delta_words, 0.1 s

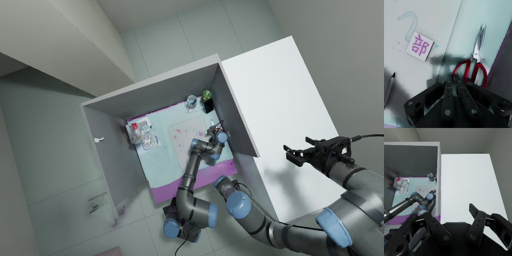R 405 606 -5, -15 88 46, 94 -2 35, 87. L 178 1316 44, -5 100 6, 80 0 60, 9. Camera 1331, -1 100 9, 100 1 0

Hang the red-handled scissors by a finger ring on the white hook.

L left 4 up 28 near 1 tipright 3 close 9
